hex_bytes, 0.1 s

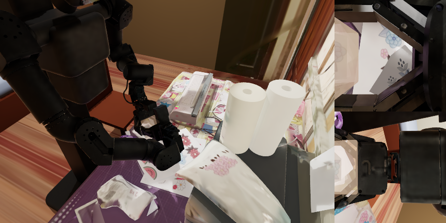R -84 662 685, -54 36 76, 82 1 57, 76. L -91 719 698, 26 89 -37, -82 0 -57, 86. Camera 754, 0 65 76, 100 1 0

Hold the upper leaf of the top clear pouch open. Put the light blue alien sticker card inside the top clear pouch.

8008008008008008005B68008008008008008002ED
